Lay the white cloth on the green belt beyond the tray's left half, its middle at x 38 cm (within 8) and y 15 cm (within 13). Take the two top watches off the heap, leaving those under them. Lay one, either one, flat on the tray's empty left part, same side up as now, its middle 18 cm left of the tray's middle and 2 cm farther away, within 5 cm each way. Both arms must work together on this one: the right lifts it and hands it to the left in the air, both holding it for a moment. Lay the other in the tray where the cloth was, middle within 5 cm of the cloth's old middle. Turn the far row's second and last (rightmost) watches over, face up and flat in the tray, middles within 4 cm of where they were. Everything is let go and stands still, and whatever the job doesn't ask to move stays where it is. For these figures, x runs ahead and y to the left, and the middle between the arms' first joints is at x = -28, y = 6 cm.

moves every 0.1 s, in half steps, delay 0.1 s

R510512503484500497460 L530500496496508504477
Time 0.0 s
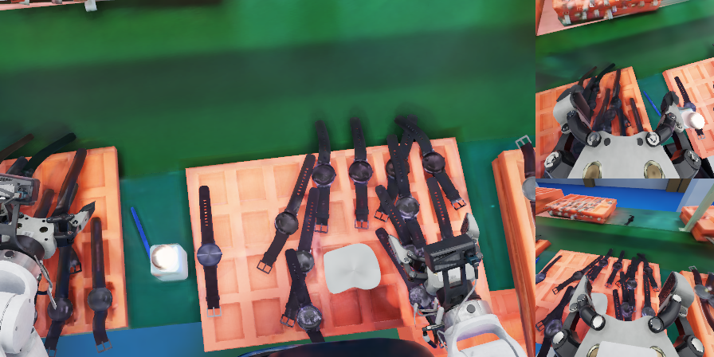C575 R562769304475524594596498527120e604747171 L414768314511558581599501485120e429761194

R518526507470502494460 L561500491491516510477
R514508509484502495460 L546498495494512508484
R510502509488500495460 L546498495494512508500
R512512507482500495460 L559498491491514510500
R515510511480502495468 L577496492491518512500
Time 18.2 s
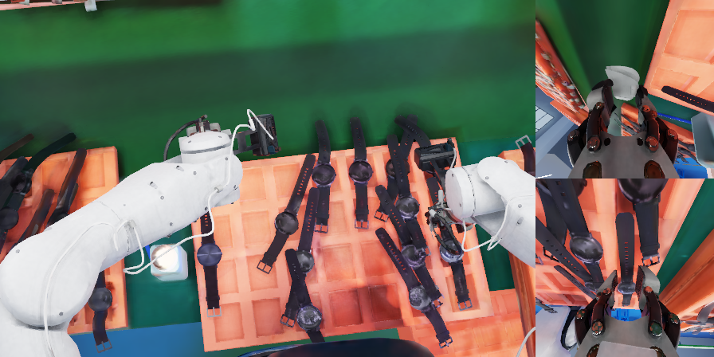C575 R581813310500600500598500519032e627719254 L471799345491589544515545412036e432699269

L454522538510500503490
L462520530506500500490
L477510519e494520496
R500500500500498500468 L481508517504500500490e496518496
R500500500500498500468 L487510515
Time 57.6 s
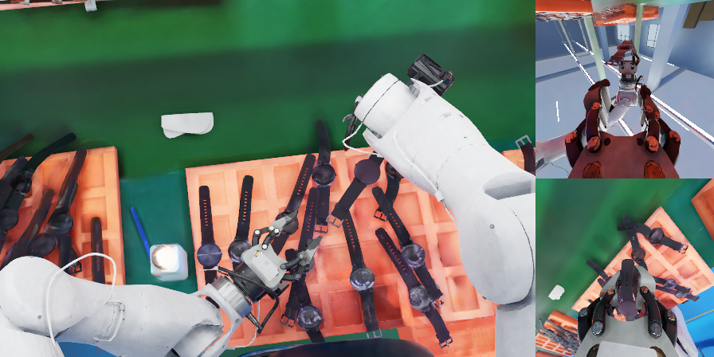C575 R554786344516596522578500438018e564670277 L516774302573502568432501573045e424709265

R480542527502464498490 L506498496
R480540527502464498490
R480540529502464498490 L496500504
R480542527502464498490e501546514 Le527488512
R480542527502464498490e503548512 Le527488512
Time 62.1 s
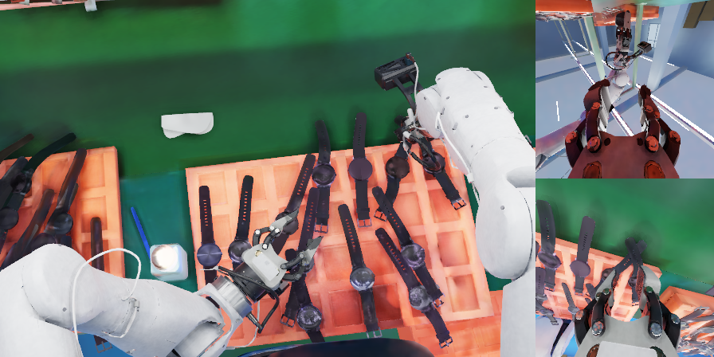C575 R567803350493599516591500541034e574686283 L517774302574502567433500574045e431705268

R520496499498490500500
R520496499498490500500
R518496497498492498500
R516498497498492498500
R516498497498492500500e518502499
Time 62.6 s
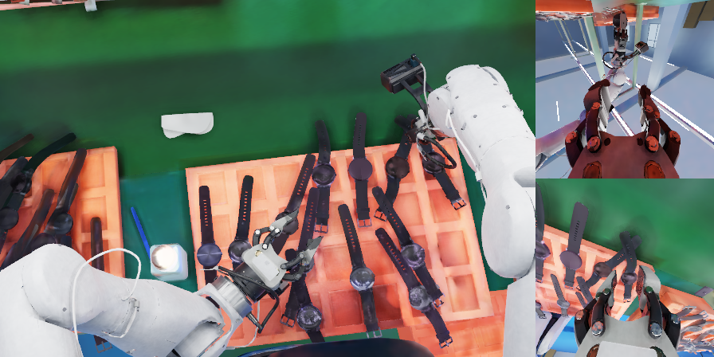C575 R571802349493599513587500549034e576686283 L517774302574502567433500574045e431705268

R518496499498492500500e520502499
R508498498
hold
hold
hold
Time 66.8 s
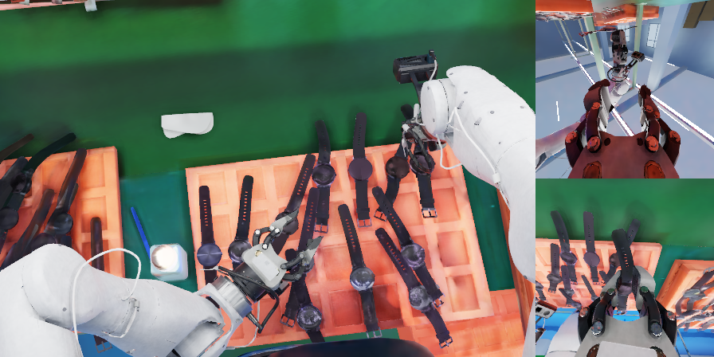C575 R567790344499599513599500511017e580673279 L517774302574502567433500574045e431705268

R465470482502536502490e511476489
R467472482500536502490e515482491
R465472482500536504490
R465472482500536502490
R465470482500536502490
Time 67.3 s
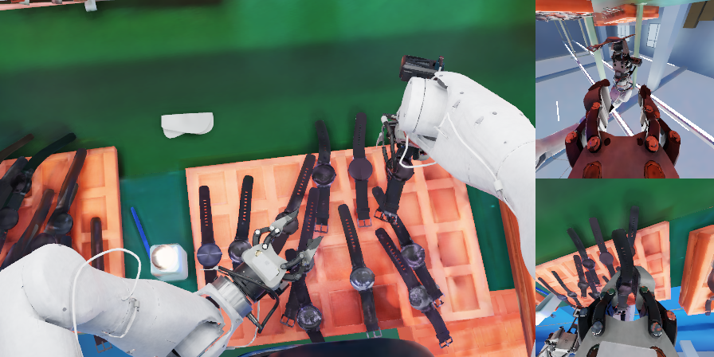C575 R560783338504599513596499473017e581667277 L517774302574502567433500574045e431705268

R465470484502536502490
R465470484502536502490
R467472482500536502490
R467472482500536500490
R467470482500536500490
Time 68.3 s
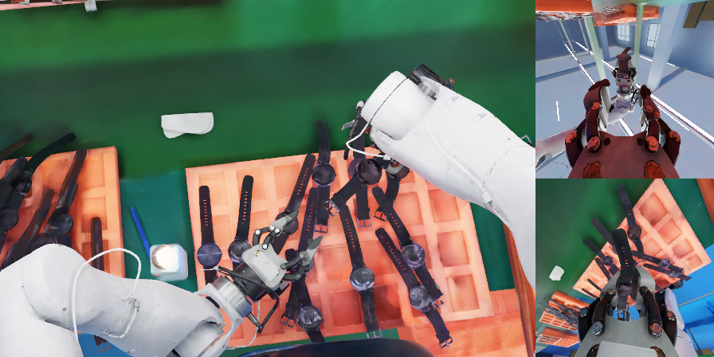C575 R551775332509599511575500434017e578662274 L517774302574502567433500574045e431705268

R494498502
R496498500
hold
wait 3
L517500511500498498500
L535500522502496498500
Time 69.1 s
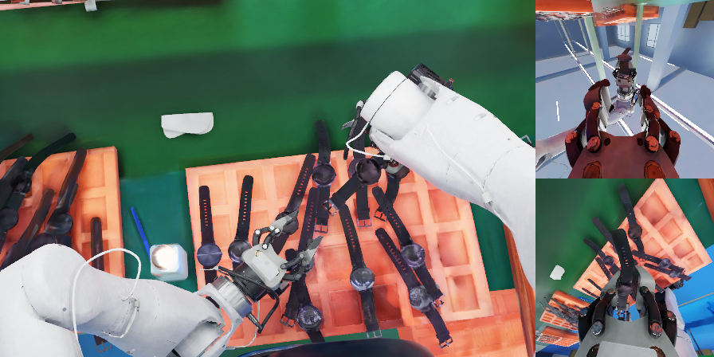C575 R550775333509599511575501434017e578662274 L518774303574502567433500574045e431706268

L529500518
L523502517
L521504521
L525498521
L519500517
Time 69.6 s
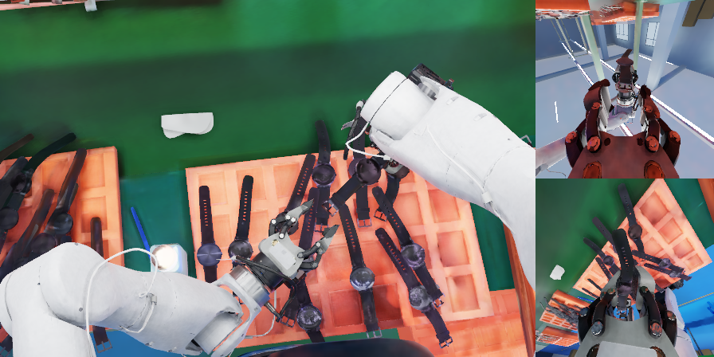C575 R550775332509599511575501434017e578662274 L525774307573501568432500573045e436707269

L513500513
L511502511
L511502511
L510500509
L508500508
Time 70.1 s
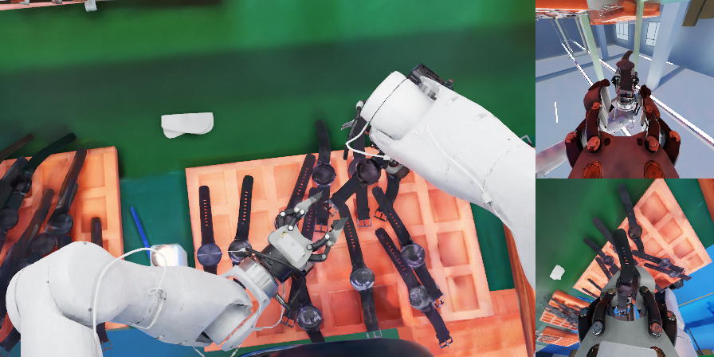C575 R550775332509599511575501434017e578662274 L528774310573501568432500573045e438708270

L509502511
L508502508
L504500504
hold
L500500502500498500460
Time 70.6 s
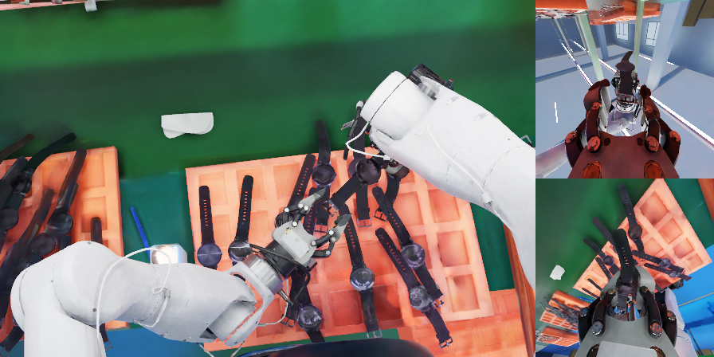C575 R550775332509599511575501434017e578662274 L529774311573501568432500573045e439708270

L500502502500498500460
L500502500500498500467e508496502
L500500500500500500481e508496502
L500500500500500500481
L500500500500500500481
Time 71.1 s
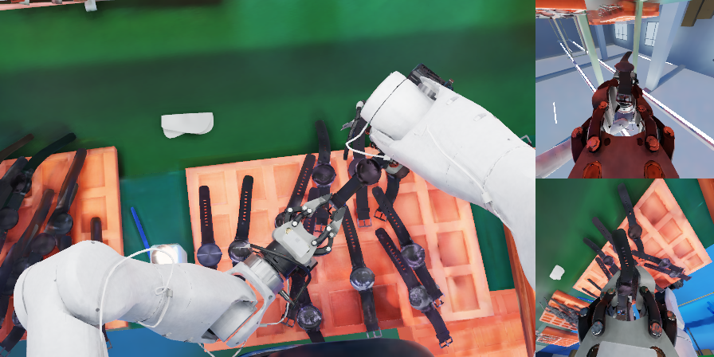C575 R550775332509599511575500434017e578662274 L529774311573501569431500573020e440708270

hold
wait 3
R500500502500500500536
R500500502500500500536
R500500500500500500529
R500502498498500500510
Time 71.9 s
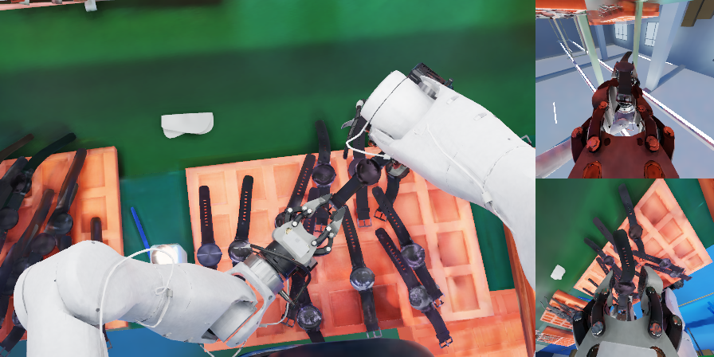C575 R550774333508599511575501434050e578662274 L529774311573501569431500573020e440708270

hold
hold
hold
hold
R500484498
R498468498
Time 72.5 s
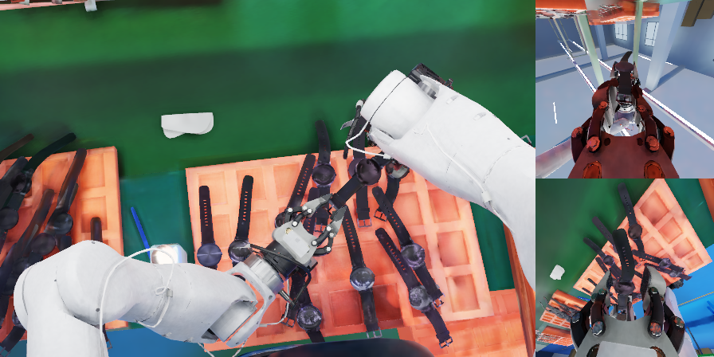C575 R550774332509599510575500434051e577661273 L529774311573501569431500573020e439709270

R498460502502504498500 L500500500468500468490
R502464502504508496500e465466480 L500500500435500438490
R506480504506514494490e451472483 L494502504422496428490
R516492509507518488490 L494500504422496428490
R519500511507520488494 L496500500422496428490
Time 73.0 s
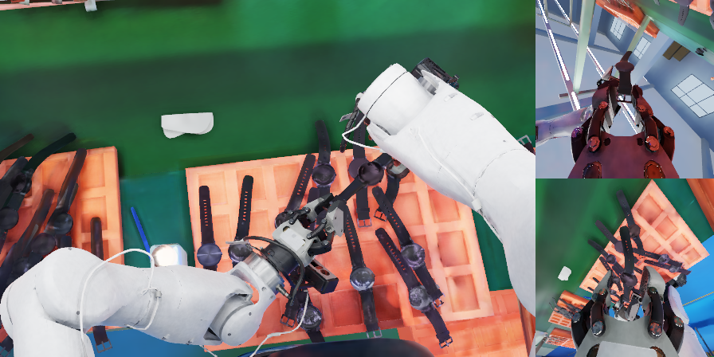C575 R551768333514598512568499427043e571656270 L529774311573501568448565555020e432714266

R515502511507520490500 L496500502424496426490
R516504509507522490500e452500495 L498500500424498426490e458546466
R514504509507522490500e448502495 L496500502424498428490e458546462
R517502513507518488500 L494498506428496430490
R515502513507518490500 L496496502432496432490
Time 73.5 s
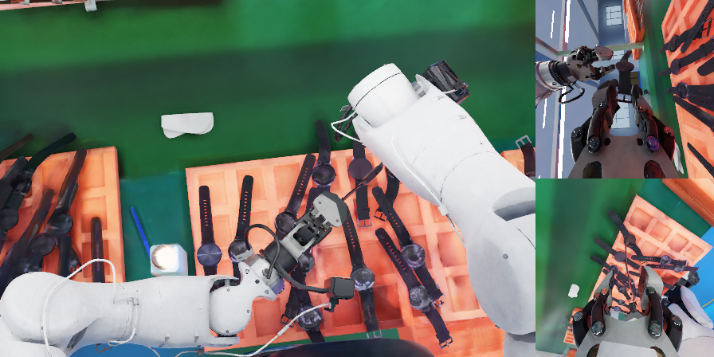C575 R555768335524596514554499416042e562657270 L529774311573501569506599491020e423723259

R510502507504512494500 L498498500454498455490
R510502507504512494500 L496498500454498455490e471550450
R512502509504518492500 L498500500439498443490e468564434
R510502507504514494500 L492500502453496453490
R506502504e516504507 L494498502451496449490
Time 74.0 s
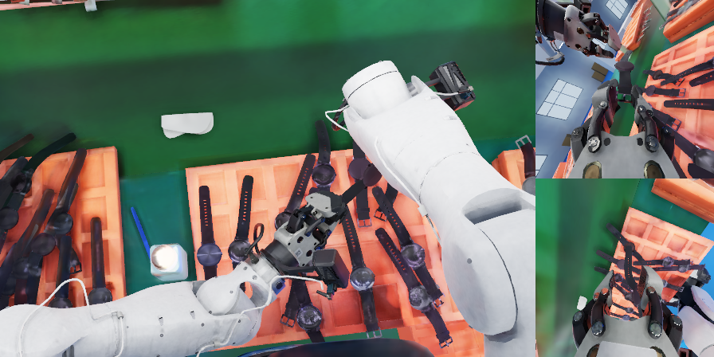C575 R557769337532594514542499409042e557659270 L529774311572502569547572449020e418734248

Re526502507 L496500500432498434490
R498502498 L494500502424498426490
L494498504424496426490
L492500504456496458490e500534456
L492500504489498487490e499518476
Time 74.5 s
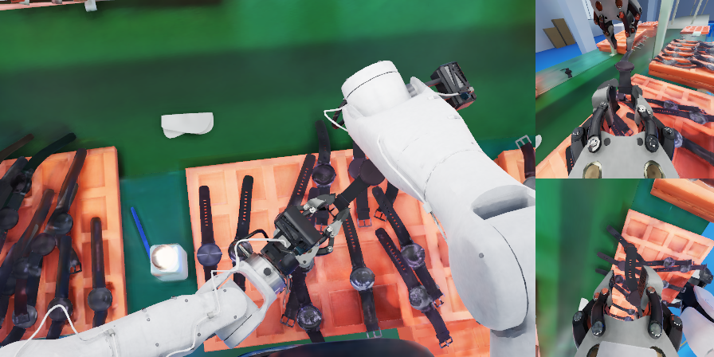C575 R557769337532594514542500409042e559659271 L530774311573501569569501427020e416742239

L494502502
L496502502
L496502502
L496502502
L496502500
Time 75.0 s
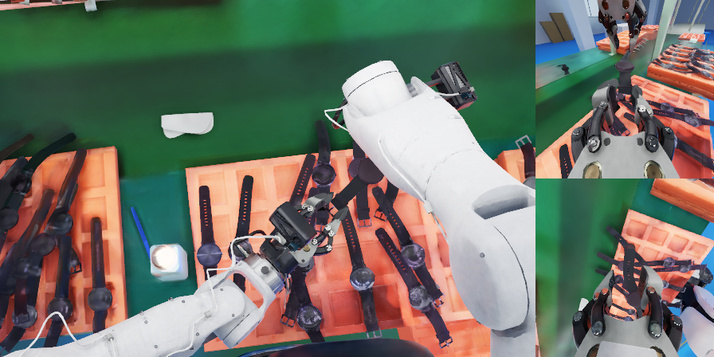C575 R557769337532594514542500409042e559659271 L529774311573501569569500427020e416744236

hold
hold
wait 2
R504512500
R508524502
R510528503
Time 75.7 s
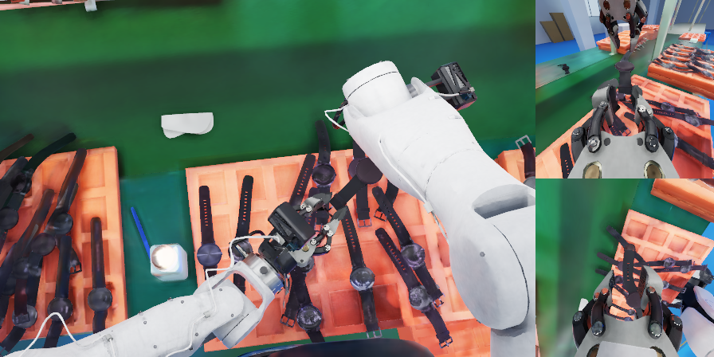C575 R558771337532594514542500409042e560660272 L529774311573501569569500427020e416744236

R508518504
R504514504500502498500e515514511
R504514504e517514513
R500518500
R502510500
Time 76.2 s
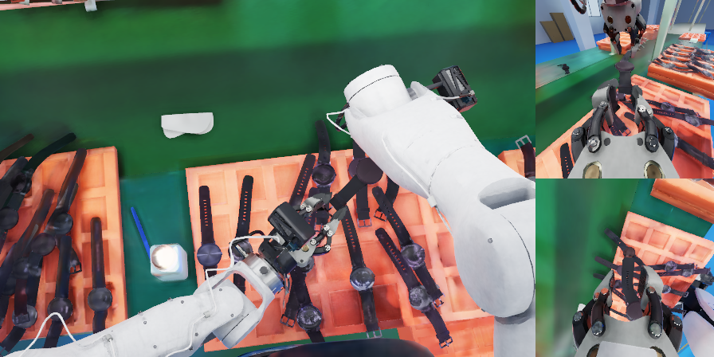C575 R559775338533593514541499409042e562663274 L529774311573501569569500427020e416744236

R502510502
R504512504
R504510502
R502504502
R500500502500500500460
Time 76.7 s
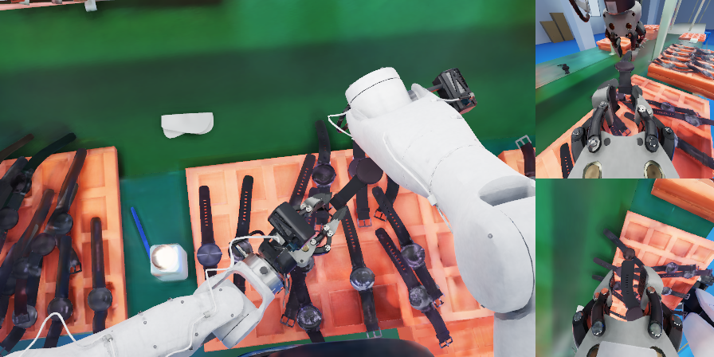C575 R560777338533593514541499409042e562665275 L529774311573501569569500427020e416744236

R500500502500500500460
R500500502500500500470e510502503
R500500502500500500480e510502503
R500500502500500502480
R500500502500500500480
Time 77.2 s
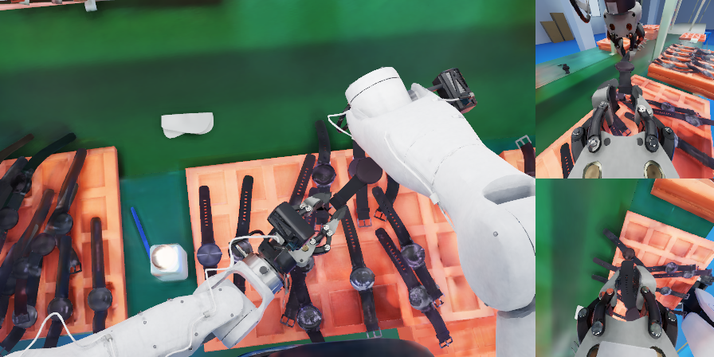C575 R560777338533593513541498409020e563665275 L529774311572501569569500428020e416744236

hold
hold
hold
hold
hold
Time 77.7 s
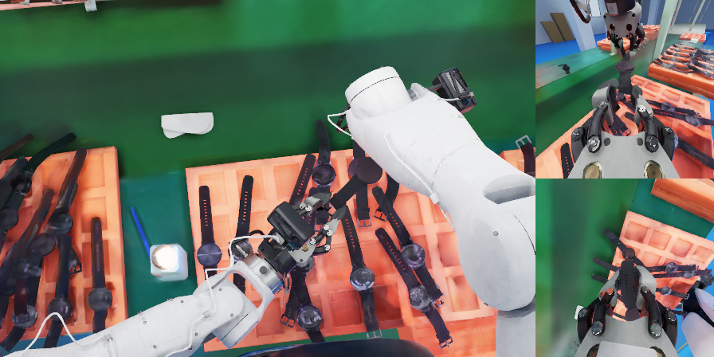C575 R560777338533593513541498409020e563665275 L529774311572501569569500428020e416744236

L502500500500500502527
L502500500500500502527
L500500500500500500523
L500500502502500500506
hold
hold
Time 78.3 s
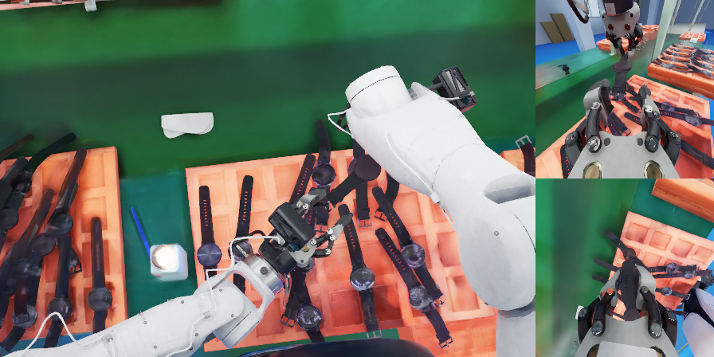C575 R560777338533593514541499409019e564665275 L529774311573501569569500427046e415744235

hold
L477500481
L456500460
L443502447
L445502445
R511516513500486500490 L466500466
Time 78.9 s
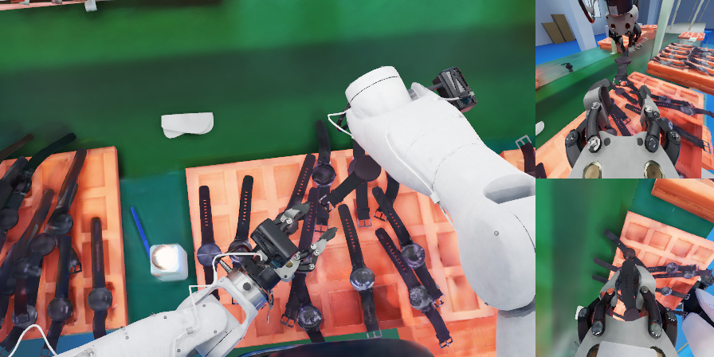C575 R560777338533593514541499409019e565666276 L520774303572501569569501427046e409742231

R525530527502472500490 L489502487
R534544532500468502490e543530518
R534546532500466502490
R534548534500466500490
R536548532500464500490
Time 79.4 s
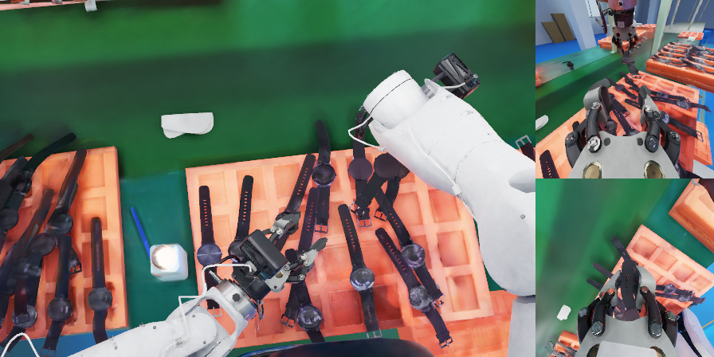C575 R567786347527593524567500425019e572672279 L518774301573501569569501427046e406740229

R538548534500464500490
R542546532500466500490
R540546534500466498490
R542546534500466498490
R540546534500464498490
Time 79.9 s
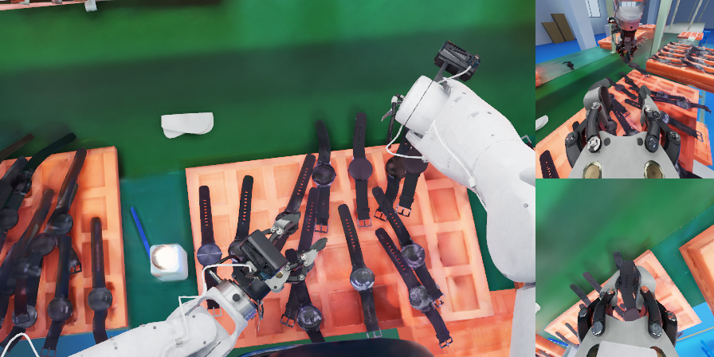C575 R575797356518593532588500452019e576681282 L518774301573501569569501427046e406740229

R542546534500464498490
R527530520500480498490
R523530513500486498490e518534503
R515532517500484500490e518540503
R519536515500486502490
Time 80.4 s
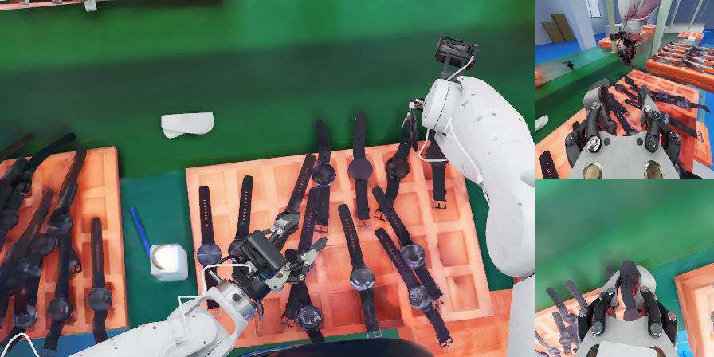C575 R582805362511593535596499472019e578690283 L518774301573501569569501427046e406740229

R510522509500492500490
R508518502
R502520500
R500522498
R498520500
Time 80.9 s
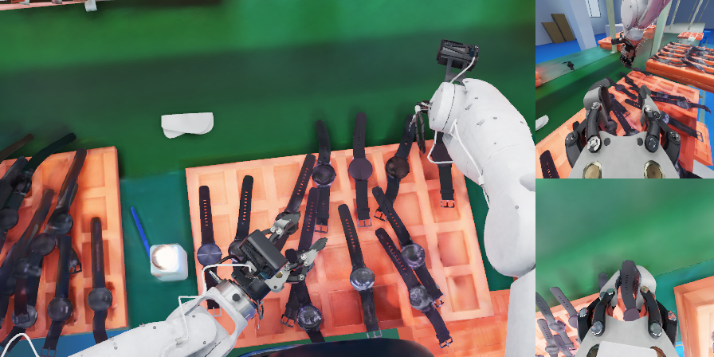C575 R583810363510593536597499475019e580696283 L518774301573501569569501427046e406740228

R498516502
R498510502
R496510502
R496512502
R496514500
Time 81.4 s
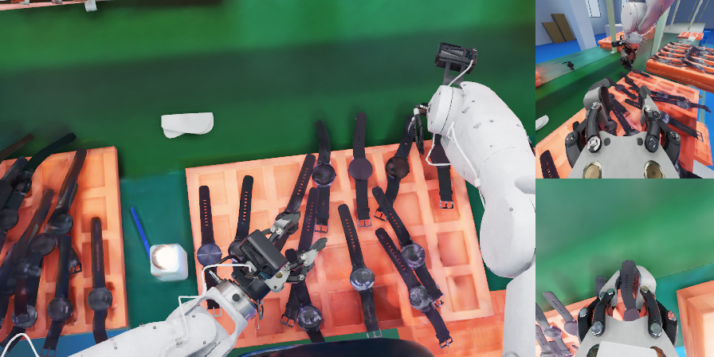C575 R584813363510593536597499475019e579699283 L518774301573501569569501427046e406740228

R498508500
R496502500
R496500500500498502516
R496500500500498502516
R500500502500500500514
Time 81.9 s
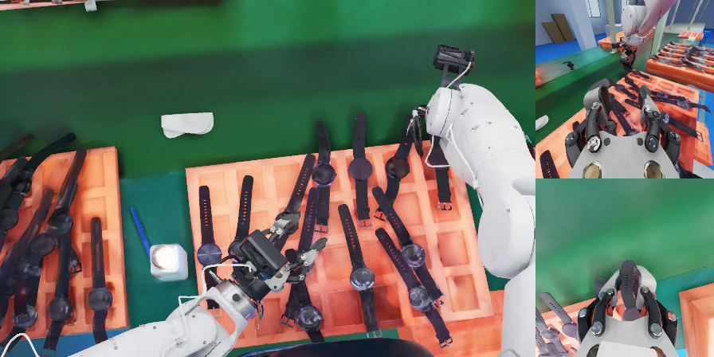C575 R583814363509593536597500476031e579700283 L518774301573501569569501427046e406740228

hold
hold
hold
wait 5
R500472498
R500444496
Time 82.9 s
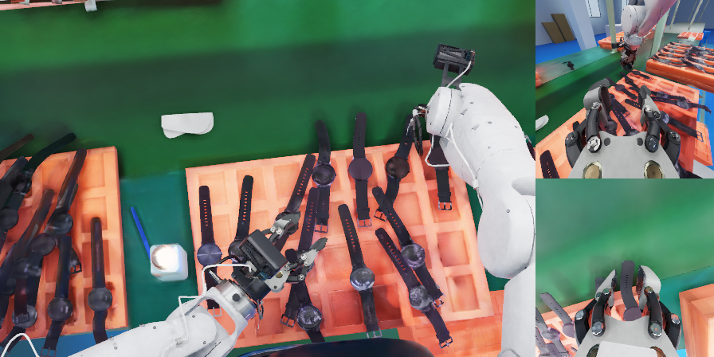C575 R583814363509593535597499476034e580698283 L518774301573501569569501427046e406740228

R505412490510500499500
R507398476516500495500
R506396456518500495500e550378467
R507398452522500495500e559390455
R500414456520502499500
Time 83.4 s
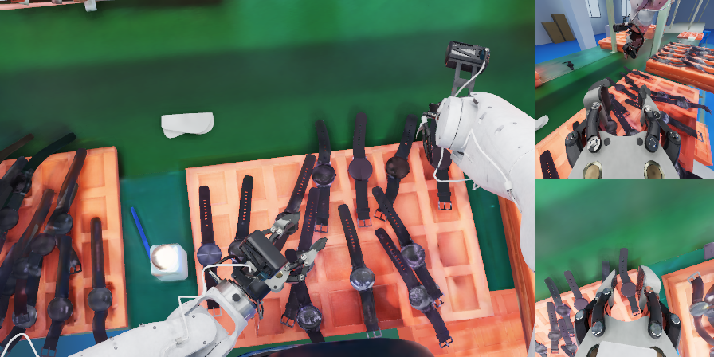C575 R585790356513587548597499476034e585675279 L518774301573501569569501427046e406740228

R498428462516500497500
R499460478508500498500
R503486490
R504498498
hold
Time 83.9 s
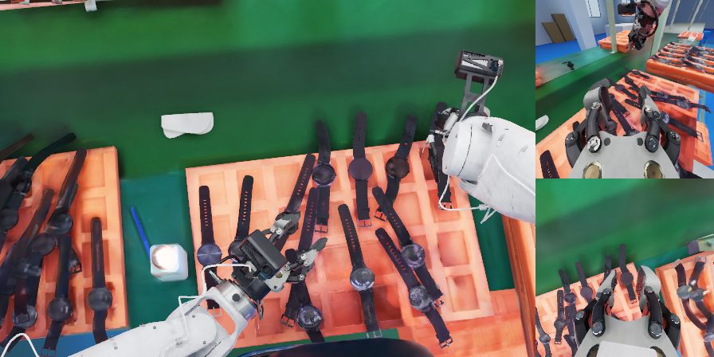C575 R584781351514583554597499476034e590664273 L518774301573501569569501427046e406740228

hold
hold
hold
hold
hold
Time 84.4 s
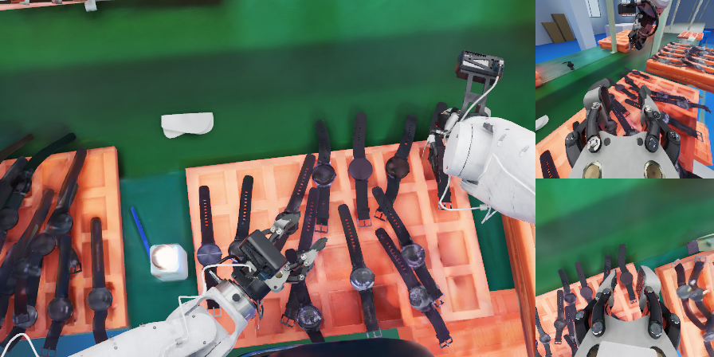C575 R584781351514583554597499476034e591664273 L518774301573501569569501427046e406740228

hold
hold
hold
hold
hold
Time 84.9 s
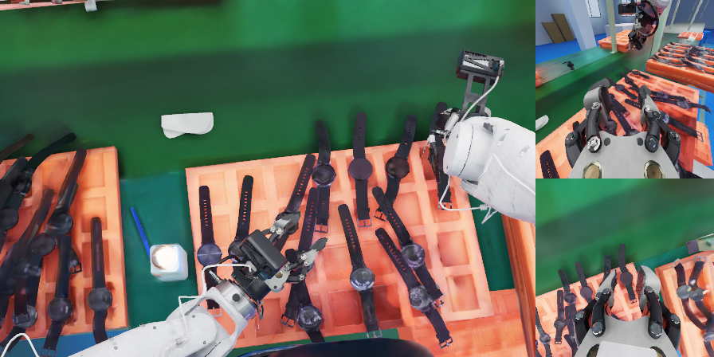C575 R584781351514583554597499476034e591664273 L518774301573501569569501427046e406740228

hold
hold
hold
hold
hold
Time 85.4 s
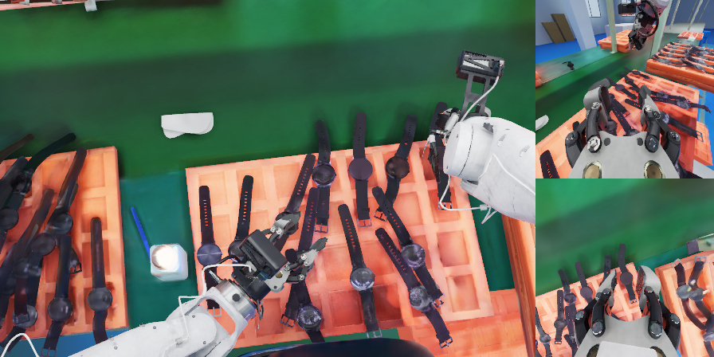C575 R584781351514583554597499476034e591664273 L518774301573501569569501427046e406740228

done
